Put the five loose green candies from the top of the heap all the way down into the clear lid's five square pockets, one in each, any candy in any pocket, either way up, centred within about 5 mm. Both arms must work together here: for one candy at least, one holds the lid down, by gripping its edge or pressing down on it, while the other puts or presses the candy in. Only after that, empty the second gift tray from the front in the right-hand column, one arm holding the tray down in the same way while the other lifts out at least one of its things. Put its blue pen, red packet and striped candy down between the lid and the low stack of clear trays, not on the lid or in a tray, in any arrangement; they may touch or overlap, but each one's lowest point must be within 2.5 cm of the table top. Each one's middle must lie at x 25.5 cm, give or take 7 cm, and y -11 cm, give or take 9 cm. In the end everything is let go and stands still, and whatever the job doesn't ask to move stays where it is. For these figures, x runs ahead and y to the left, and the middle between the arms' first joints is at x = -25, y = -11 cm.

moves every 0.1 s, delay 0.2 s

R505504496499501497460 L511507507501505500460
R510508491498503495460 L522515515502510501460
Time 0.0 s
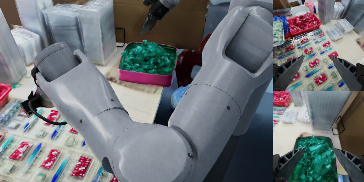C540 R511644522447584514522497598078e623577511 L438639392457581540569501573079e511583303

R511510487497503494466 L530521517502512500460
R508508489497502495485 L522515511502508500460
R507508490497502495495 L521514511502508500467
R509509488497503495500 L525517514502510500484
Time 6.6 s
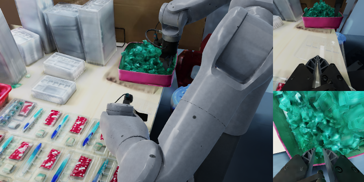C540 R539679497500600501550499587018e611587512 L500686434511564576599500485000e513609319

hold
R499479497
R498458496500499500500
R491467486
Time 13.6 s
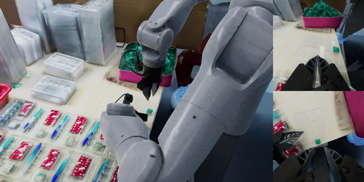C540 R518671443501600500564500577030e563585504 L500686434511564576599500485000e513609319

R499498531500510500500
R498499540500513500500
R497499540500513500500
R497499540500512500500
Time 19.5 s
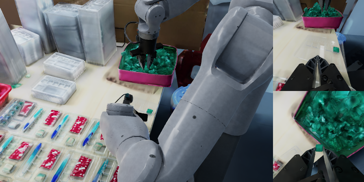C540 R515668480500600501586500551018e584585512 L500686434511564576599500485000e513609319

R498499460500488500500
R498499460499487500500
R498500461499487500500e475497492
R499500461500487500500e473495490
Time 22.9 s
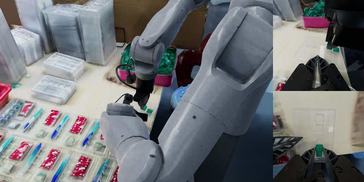C540 R512686443500600500542500591018e558589498 L500686434511564576599500485000e513609319

hold
hold
hold
R500500500499499500514
R500500500499499500514
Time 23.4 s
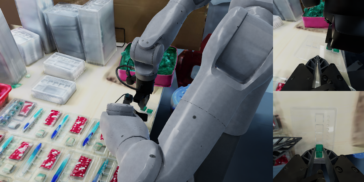C540 R512686443500600500542500591018e558589498 L500686434511564576599500485000e513609319

R500500501500500500509
hold
hold
hold
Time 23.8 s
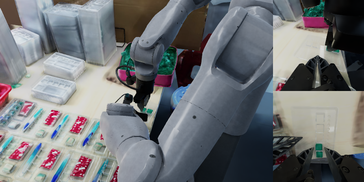C540 R512686443500600500542500591030e558589499 L500686434511564576599500485000e513609319

hold
R500486500500503499500
R500472500499506499500
R497463500498512499500
R498463503497516498500
R495471515497516498500
R493479528497516499500
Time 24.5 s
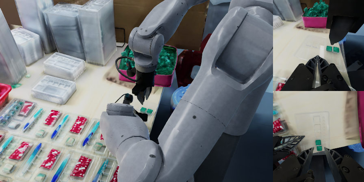C540 R513678443502600499550500586030e559586500 L500686434511564576599500485000e513609319

R495489523498511499500
R495495525499509499500
R495498530498509499500
R493499536499511499500e518504508
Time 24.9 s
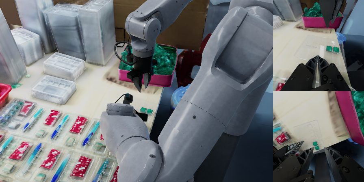C540 R511669451504600494568502574030e565582505 L500686434511564576599500485000e513609319

R493499537499511498500e517506506
R494501535498511498500
R495501534498511498500
R495500535498511499500
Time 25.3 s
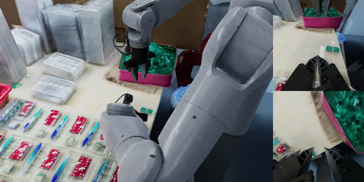C540 R508669464506599491577501564030e570583508 L500686434511564576599500485000e513609319

R494500535498511499500
R494500533498510499500e508507501
R496499521499506499500e506509500
R498501516498505499500
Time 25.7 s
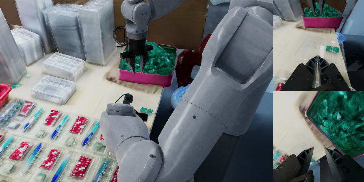C540 R506669478506599488586501552030e574583510 L500686434511564576599500485000e513609319

R498501515498505499500
R497500516499505499500
R497500512499504499500
R497499509499503500500
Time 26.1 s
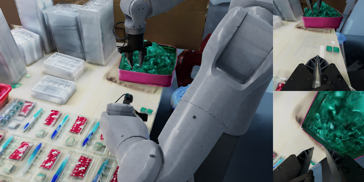C540 R505669486507599486589501545030e575585510 L500686434511564576599500485000e513609319

R497499507499503500500e502508498
R498499506e502509498
R499501504
R499501503500501500500
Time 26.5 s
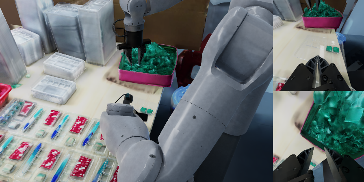C540 R504669490506599485591500541030e576585509 L500686434511564576599500485000e513609319

R498500504500502500500
R499500504
R499499502
hold
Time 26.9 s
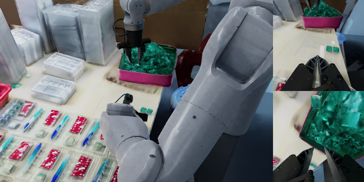C540 R504669492506599485592500539030e576586509 L500686434511564576599500485000e513609319

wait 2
R499509499
R499517499499501500500
R501520498
R502517499
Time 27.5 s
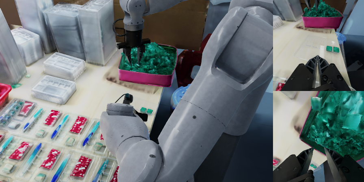C540 R503671493506599484592501538030e576587509 L500686434511564576599500485000e513609319

R501513499
R501508499e500511496
R500507498e500512496
R500507497
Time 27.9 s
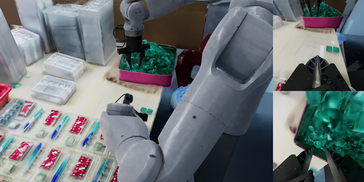C540 R504676493506599484592500538030e575590508 L500686434511564576599500485000e513609319

R500508498
R499506499
R500506499
R501507499
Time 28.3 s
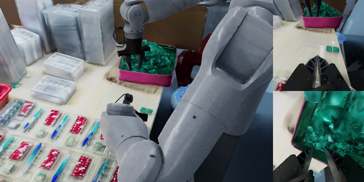C540 R504679493506598484593500538030e575592507 L500686434511564576599500485000e513609319

R501506499
R500503499
Re500506497
Re500505498
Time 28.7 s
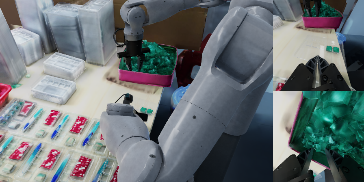C540 R504681492506598484593500538030e575593506 L500686434511564576599500485000e513609319

R500501497
hold
hold
hold
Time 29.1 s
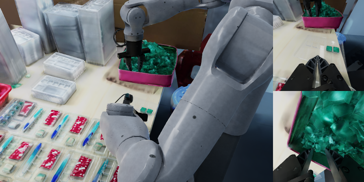C540 R504681492507598484592500538030e575594506 L500686434511564576599500485000e513609319

hold
hold
hold
R501500500500500500481
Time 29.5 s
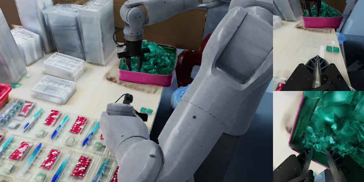C540 R503681492506598484592501538030e575594506 L500686434511564576599500485000e513609319

R500500500500500500481
R500500501500500500489
R501500501500500500494
R500500501500500500494
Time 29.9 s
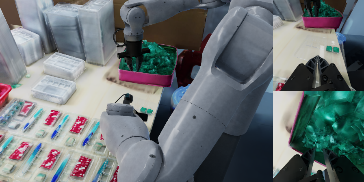C540 R503681492506598483592501538019e575594506 L500686434511564576599500485000e513609319

R500501501500500500494
R500500501500500500504
hold
R500481500500497500500
R500463500500495500500
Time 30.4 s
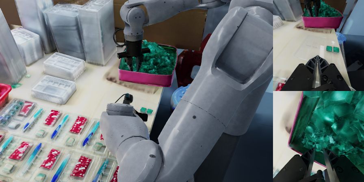C540 R504681492506598484592501538019e575594506 L500686434511564576599500485000e513609319

R498464487500491501500
R499476474500487501500
R501488475500489500500
R500495473500490500500
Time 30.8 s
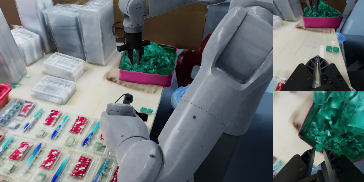C540 R504670489508598485588500547019e575591507 L500686434511564576599500485000e513609319

R502499467500490500500
R502499463500489500500
R502500463500489500500
R502500462500488500500e486496495
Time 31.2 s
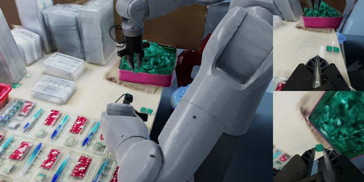C540 R505668478510598486581500559019e573591507 L500686434511564576599500485000e513609319

R503500462499489500500e485494495
R502498464500489501500
R502499463500489500500
R502500463500489500500
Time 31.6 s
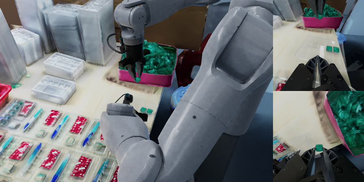C540 R506668464512598488571500570018e568591504 L500686434511564576599500485000e513609319

R501505466500487500500
R502510470500487500500e481497489
R503512474500489500500e482495490
R500505488500494500500
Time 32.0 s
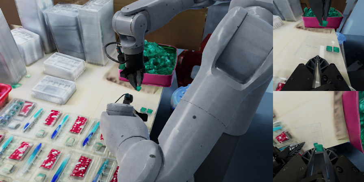C540 R507670450514598490559500581018e562592500 L500686434511564576599500485000e513609319

R499507496500495500500
R499512500500495500500
R501514499500495500500
R501512499500496500500e494497497
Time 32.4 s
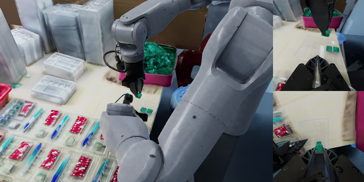C540 R507673445515598491550500586018e558591498 L500686434511564576599500485000e513609319

R501509499500497499500e494494498
R499506501501497500500
R499505499
R500505499500498500500
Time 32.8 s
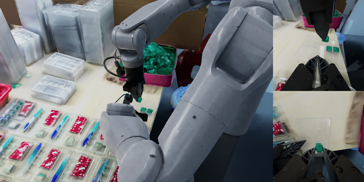C540 R508678445516598492546500589018e557591497 L500686434511564576599500485000e513609319

R500506499500497499500
R500506500
R500504499
R501502500
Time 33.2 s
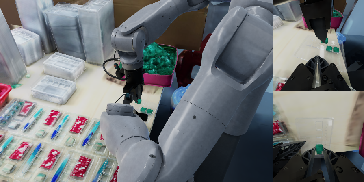C540 R507680445516598493543500590018e556591496 L500686434511564576599500485000e513609319

hold
hold
R499505500
R498509501
R499510501
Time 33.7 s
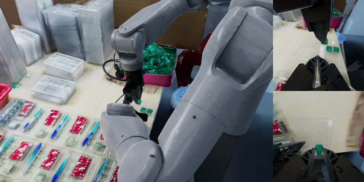C540 R507680445516598493542500591018e556591496 L500686434511564576599500485000e513609319

R499508500
R499505499
R500504499
R500505500
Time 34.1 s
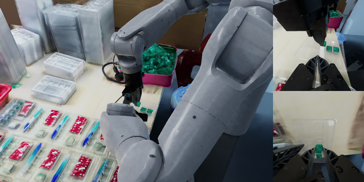C540 R506684446516598493542500591018e555593495 L500686434511564576599500485000e513609319

R500506500
R500506500
R501504499
R501502500
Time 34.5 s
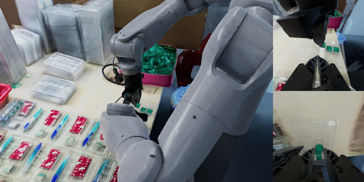C540 R506685446516598493542500591018e555594494 L500686434511564576599500485000e513609319

hold
hold
hold
R500501500500499500514
R500501500500499500513
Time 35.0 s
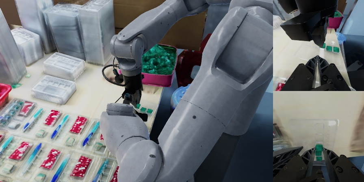C540 R506686446516598493542500591018e555594494 L500686434511564576599500485000e513609319

R500500499500500500509
hold
hold
hold
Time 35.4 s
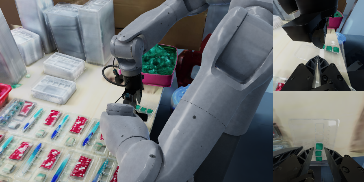C540 R506686446516598493542500591030e555594494 L500686434511564576599500485000e513609319

R500486500500503501500
R500471500500507501500
R498463503501513501500
R498464505502517502500
R500473510503518502500
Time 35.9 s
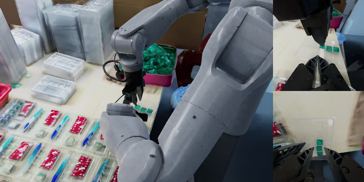C540 R507680445516598492549500587030e556592496 L500686434511564576599500485000e513609319

R502481516502517501500
R504489523502518501500
R504494528502519501500
R506498530502519501500
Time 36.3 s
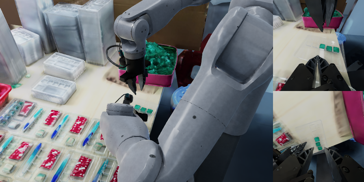C540 R507671448512599492567498574030e560588500 L500686434511564576599500485000e513609319

R506499530502519501500
R507500530502518500500
R507500530502518500500
R507500529502519501500
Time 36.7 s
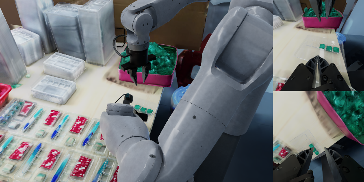C540 R509669461508599492586497551030e569586506 L500686434511564576599500485000e513609319

R507500529502519501500e524505508
R507500530502519501500e523506506
R508501529502519501500
R508500529502519500500
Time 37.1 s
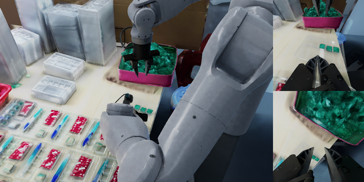C540 R511669472505600494596497527030e577586509 L500686434511564576599500485000e513609319

R507500530502519500500
R506500531503519501500
R507500531503519501500e520505502
R507500528502517501500e518507501
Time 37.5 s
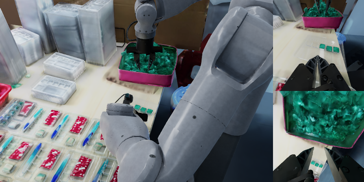C540 R513669483502600496600498500030e584587511 L500686434511564576599500485000e513609319

R507502523501515500500
R506501519501512500500
R503500511501507500500
R503500510501506500500
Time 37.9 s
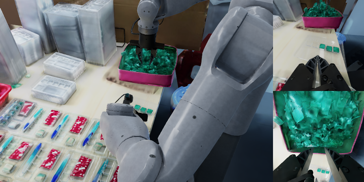C540 R515669493501600498597499478030e589588512 L500686434511564576599500485000e513609319

R502500510500506500500
R502500511500506500500e507507499
R502500509501505501500e507508498
R503501505500504500500
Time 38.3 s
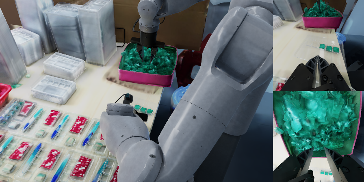C540 R516669497500600499595499470030e591588512 L500686434511564576599500485000e513609319

R503501505500504500500
R502499507501504500500
R502500508501504500500
R501500506500503500500
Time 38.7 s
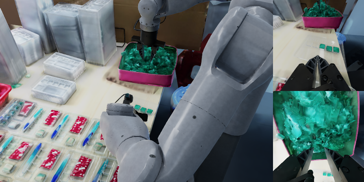C540 R517669499500600500593500464030e593590512 L500686434511564576599500485000e513609319

R501500503
hold
hold
hold
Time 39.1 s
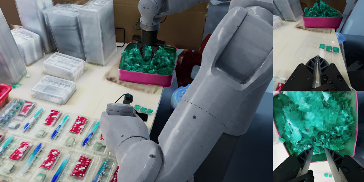C540 R517669501500600500592500461031e593590512 L500686434511564576599500485000e513609319

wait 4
R499507500
R499514500
R500516500
R501514499
R500511499
R500507499e501510496
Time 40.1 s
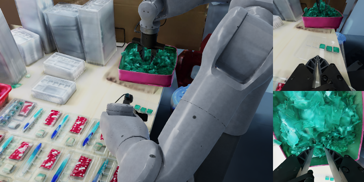C540 R517673501499600500592500461031e593591512 L500686434511564576599500485000e513609319

R500505500e501511496
R500507498
R501508499
R500507500
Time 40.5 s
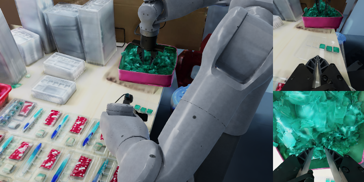C540 R517676501499600500592501461031e593594510 L500686434511564576599500485000e513609319

R500506500
R500505500
R500503500
hold
